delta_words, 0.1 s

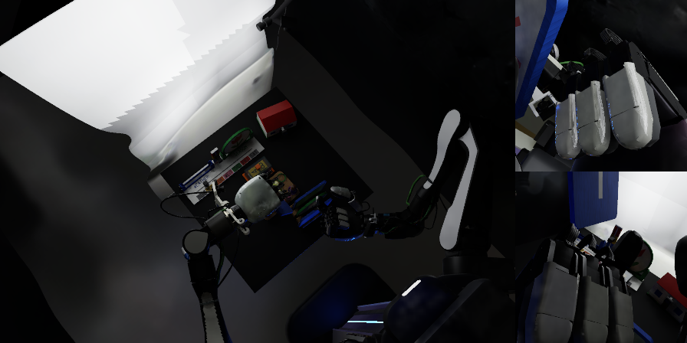R 179 1147 270, -55 -23 81, 78 -50 38, 26, tips 40 97 67, 43 45 73, 23 74 5, 38 72 -9, 49 71 -26. L 28 1108 250, 55 84 -5, 70 -42 58, 6, tips 35 -88 71, 34 -55 72, 17 -76 7, 31 -76 -4, 42 -79 -24. Camera 1392, 0 96 28, 100 0 0

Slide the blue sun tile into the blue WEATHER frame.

R right 23 down 3 away 23 tipaway 2 cw 4 tipright 3 open 6t500500500i500500500 L left 16 down 1 ccw 3 close 6t500500500i500500500m500500500l500500500
